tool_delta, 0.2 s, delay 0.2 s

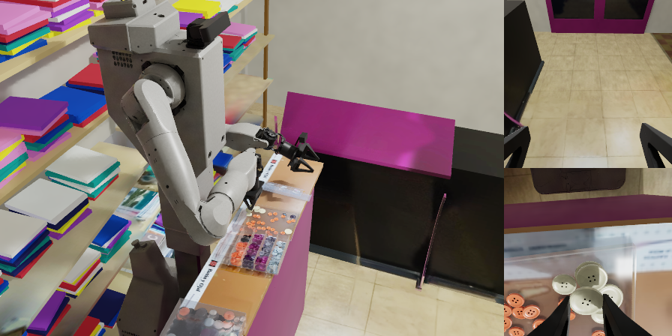R -2 1258 1581, 0 100 -1, 41 1 91, 27. L 247 1151 1707, 87 36 -33, -35 -1 -94, 89. Camera 1294, 0 56 83, 100 0 0

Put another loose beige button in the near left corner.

R511502508500501483489
